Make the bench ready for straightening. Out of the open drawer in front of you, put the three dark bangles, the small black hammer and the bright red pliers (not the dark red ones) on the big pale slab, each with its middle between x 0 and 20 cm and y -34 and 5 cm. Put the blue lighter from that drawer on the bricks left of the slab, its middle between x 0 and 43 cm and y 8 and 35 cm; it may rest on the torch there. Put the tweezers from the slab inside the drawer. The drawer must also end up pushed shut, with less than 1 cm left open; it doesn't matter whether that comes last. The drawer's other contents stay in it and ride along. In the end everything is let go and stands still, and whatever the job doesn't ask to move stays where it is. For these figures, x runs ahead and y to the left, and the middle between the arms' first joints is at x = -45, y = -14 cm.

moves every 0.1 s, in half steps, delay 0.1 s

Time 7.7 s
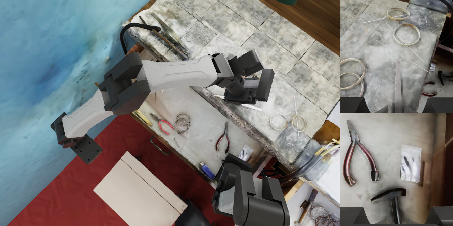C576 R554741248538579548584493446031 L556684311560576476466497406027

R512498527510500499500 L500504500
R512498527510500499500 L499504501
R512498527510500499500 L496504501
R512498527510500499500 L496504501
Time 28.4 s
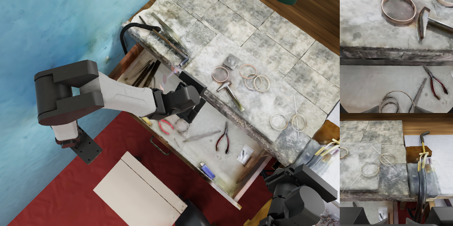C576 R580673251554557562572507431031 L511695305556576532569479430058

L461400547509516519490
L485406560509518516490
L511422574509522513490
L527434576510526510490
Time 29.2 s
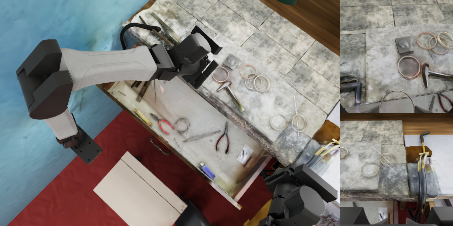C576 R580673251554557562572507431031 L519671333556575535561491421058

L556510587507522507490
L560510586505522506490
L560514586505520506490
L562518587504518504490
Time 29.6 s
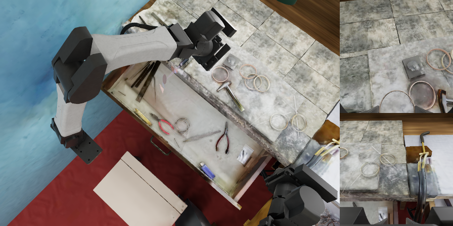C576 R580673251554557562572507431031 L528673347557575534557494418058

L560522586506514503490
L560524586504512502490
L554524570506510497490
L547520554509508495490
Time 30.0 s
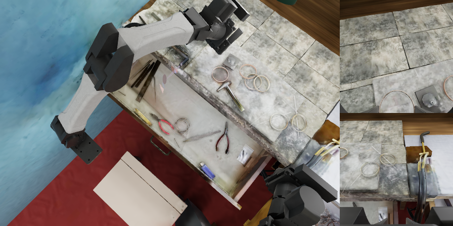C576 R580673251554557562572507431031 L541676364560572535554496416058

L523530522504508499490
L511536506501506501490
L503534500500506503490
L503530497500506503490
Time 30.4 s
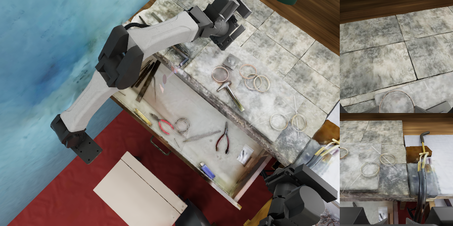C576 R580673251554557562572507431031 L544681369561571536554496416058

L503522497501506501490
L502520496501506501490
L500516497501506501490
L499516496500506503490
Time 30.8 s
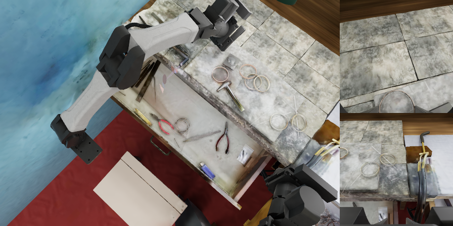C576 R580673251554557562572507431031 L544683369561570536554496416058

L499514496500506503490
L499514496500506503490
L500512497
L499512496
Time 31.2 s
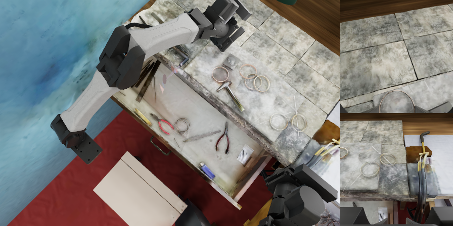C576 R580673251554557562572507431031 L544683369562570535553497415058

L499512499
L499506499
hold
hold
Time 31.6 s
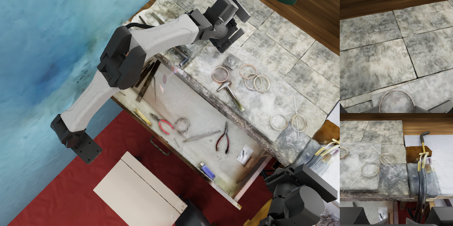C576 R580673251554557562572507431031 L544684369561571534551497414058

hold
L500498500500500500517
L500498500500500500517
L500498500500500500514
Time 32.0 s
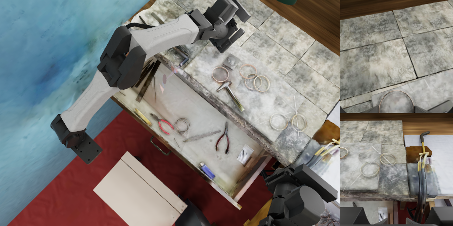C576 R580673251554557562572507431031 L544684369561571534551497414076

hold
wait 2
L496450498504500496500
L490402495506500492500
L482378487507498490500
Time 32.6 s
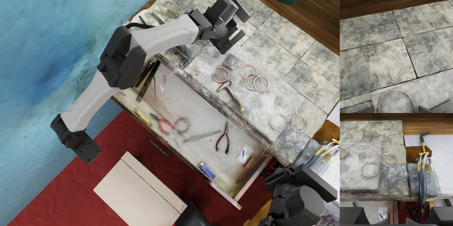C576 R580673251554557562572507431031 L544685369561571534551497414075

L477354481509498489500
L470358468509496486500
L463384458509492486500
L456424440506490492500
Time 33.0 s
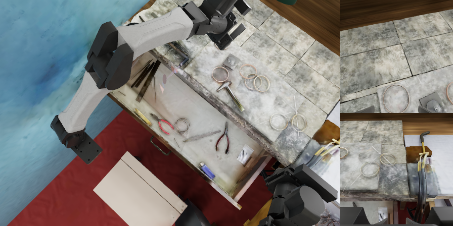C576 R580673251554557562572507431031 L539671365563569535551497414075

L462450432505488493500
L466460428505486493500
L465456429506486492500
L466452434506484489500
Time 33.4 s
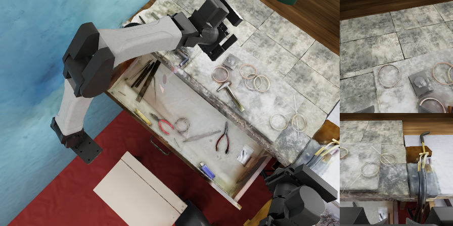C576 R580673251554557562572507431031 L530670351560572536554497416075

L466448439508484488500
L467452441508482485500
L467462438508484488500
L466470436506484489500
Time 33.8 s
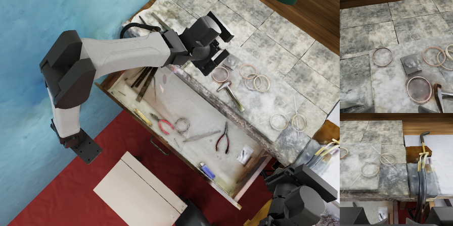C576 R580673251554557562572507431031 L524670340558572538557498418075

L469476436506484489500
L470482438506482486500
L470488441506482486500
L477500448505484487500
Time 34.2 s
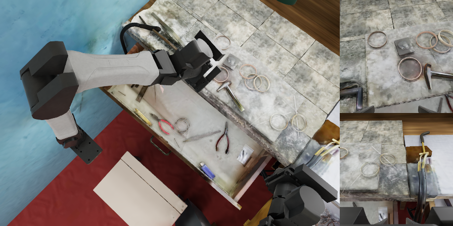C576 R580673251554557562572507431031 L517673328556573540560499420075

L481512455505484487500
L484522463503484489500
L484530465503484492500
L489532467503484489500
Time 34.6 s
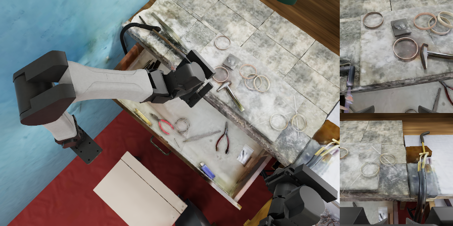C576 R580673251554557562572507431031 L511681318553574542563499422075

L493534466505484487500
L492542461503484489500
L492548459503484492500
L490552457503484492500
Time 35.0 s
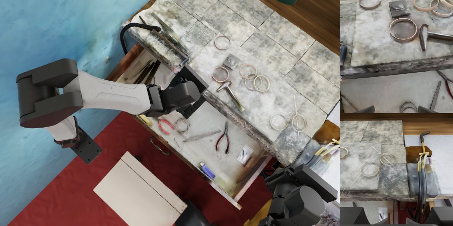C576 R580673251554557562572507431031 L507690311551574544566500425075

L488552457503484492500
L489550456502484490500
L490548454502482490500
L493546454502484487500
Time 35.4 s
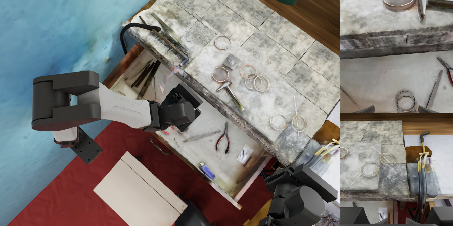C576 R580673251554557562572507431031 L503701302548575545568501427075

L493548454502484487500
L495550456500484489500
L499548457500484489500
L507528472502486487500
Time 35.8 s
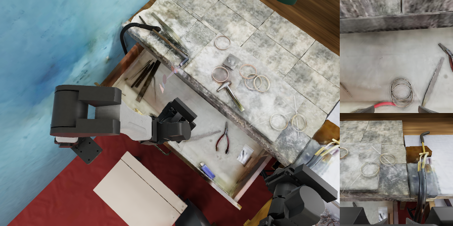C576 R580673251554557562572507431031 L499714292545576547571501429075

L508522479503490489500
L511520485502492490500
L511522485503496492500
L511520485502498493500
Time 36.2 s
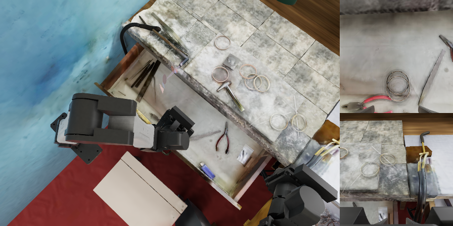C576 R580673251554557562572507431031 L498719288545576547572501430075

L514514492502496493500
L518508499502496493500
L521504505502494493500
L525502507503496492500
